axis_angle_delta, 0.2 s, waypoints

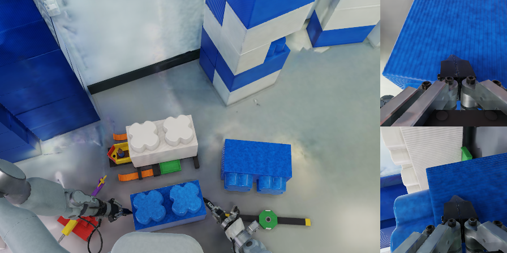R 339 -120 126, 71 68 -17, -17 -7 -98, 0. L 267 183 127, 3 -64 -77, 95 26 -18, 0. Camera 52 -42 1570, 40 0 -92, 4 -100 2

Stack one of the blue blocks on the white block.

right position: -0.6 1.3 0.4; rotation: 0.66 0.23 0.72 1.4
left position: 0.2 -1.1 0.6; rotation: -0.97 -0.22 -0.03 1.1
